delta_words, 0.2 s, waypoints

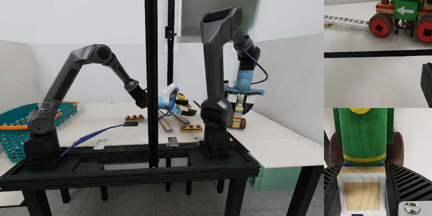R 342 232 672, 0 100 7, 98 2 -21, 31. L 139 237 744, 95 23 23, 20 12 -97, 94. Camera 318, 0 31 95, 100 0 0

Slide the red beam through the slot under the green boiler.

R right 4 away 3 tipaway 1 tipright 1 close 31 L right 0 tipaway 1 tipleft 1 open 1
